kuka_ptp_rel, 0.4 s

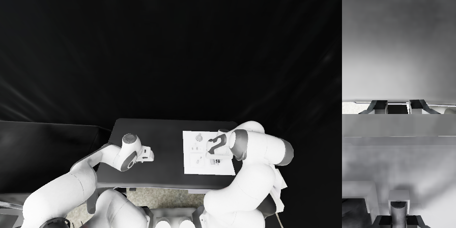R joints -24 21 9 -144 -13 140 44, 352 -349 28, -40 2 -91, -4 -100 0, 13. L joints -34 -42 38 -172 33 131 18, 290 230 201, 0 0 -100, 0 -100 0, 21. Camera -77 38 1089, 66 -2 -75, -2 -100 1

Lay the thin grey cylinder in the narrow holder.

R: PTP_REL {A1 0.05, A2 -0.30, A3 -0.02, A4 -0.28, A5 -0.02, A6 -0.17, A7 0.04}
R: GRIP(28.0)
L: GRIP(22.0)
